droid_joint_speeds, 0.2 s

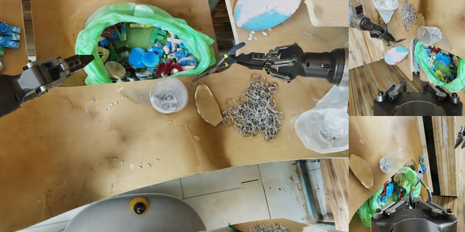R joints -147 -14 85 106 -31 34 12, 415 -132 147, 26 85 -45, 18 41 89, 7. L joints 134 -18 -89 -131 40 -32 6, 367 178 238, 52 -72 -45, 0 53 -85, 27. Camera 158 188 720, 23 -28 -93, -10 -96 26

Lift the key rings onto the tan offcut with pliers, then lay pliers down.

[0.01, -0.10, 0.05, -0.01, -0.26, 0.00, 0.12, 1.00, -0.04, 0.19, 0.09, 0.08, 0.31, -0.02, -0.29, 0.74]
